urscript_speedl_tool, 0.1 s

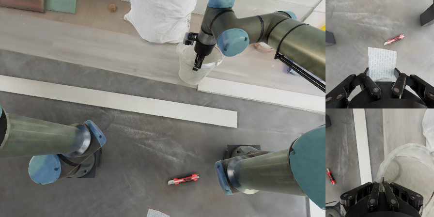R 163 642 366, -5 99 -16, 27 17 95, 5. L -28 632 -316, 0 100 0, 98 0 -22, 80. Camera 884, 0 97 24, 100 0 0

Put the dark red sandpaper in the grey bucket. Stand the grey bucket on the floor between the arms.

speedl(in_tool([0.229, -0.453, 0.072, -0.01, -0.24, -1.40]), a=5) # right
rq_move(255) # right
speedl(in_tool([0.000, 0.000, 0.000, 0.00, 0.00, 0.00]), a=5) # left
rq_move(64) # left
